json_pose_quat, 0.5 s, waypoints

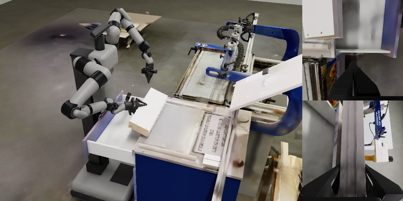R 272 -11 56, 76 58 -28, 33 3 94, 48. L 201 255 83, 6 -34 -94, -100 -3 -5, 0. Camera 862 -1441 1166, -29 77 -56, 94 35 0
{"right": {"position": [0.272, -0.011, 0.056], "rotation": [0.215, 0.418, 0.683, 0.559], "gripper": 0.048}, "left": {"position": [0.201, 0.255, 0.083], "rotation": [0.102, 0.705, -0.687, 0.139], "gripper": 0.000}}

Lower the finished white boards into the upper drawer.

{"right": {"position": [0.266, -0.012, 0.071], "rotation": [0.194, 0.434, 0.683, 0.554], "gripper": 0.008}, "left": {"rotation": [0.102, 0.705, -0.688, 0.140]}}
